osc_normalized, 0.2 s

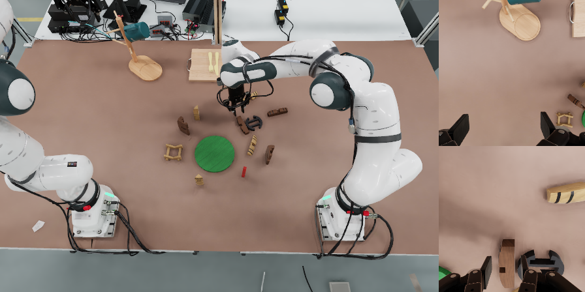R 437 -101 57, -32 -14 -94, 42 -91 -1, 42. L 534 473 496, -4 2 -100, -4 -100 -2, 90. Camera -281 -27 1123, 44 2 -90, 2 -100 -1

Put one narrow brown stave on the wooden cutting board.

[-0.011, -0.004, -0.042, 0.000, 0.000, 0.000, 0.06, 0.000, 0.000, 0.000, 0.000, 0.000, 0.000, -1.00]
